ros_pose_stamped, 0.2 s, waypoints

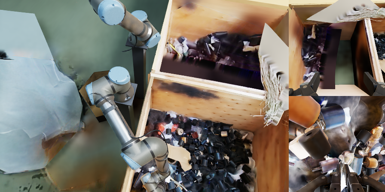R 392 -629 383, 14 53 -84, -8 85 52, 11. L 378 293 1347, 48 0 -88, -1 -100 0, 87. Camera 286 -849 2229, -10 43 -90, 98 22 0
right_pose: {position: {x: 0.3924, y: -0.6295, z: 0.3829}, orientation: {x: -0.020, y: 0.958, z: 0.274, w: 0.079}}
right_gripper: {position: 0.0109}
left_pose: {position: {x: 0.3779, y: 0.2935, z: 1.3468}, orientation: {x: -0.969, y: 0.006, z: -0.247, w: 0.000}}
left_gripper: {position: 0.0872}

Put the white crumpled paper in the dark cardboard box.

right_pose: {position: {x: 0.3932, y: -0.6305, z: 0.3847}, orientation: {x: -0.020, y: 0.958, z: 0.274, w: 0.079}}
right_gripper: {position: 0.0004}
left_gripper: {position: 0.0873}
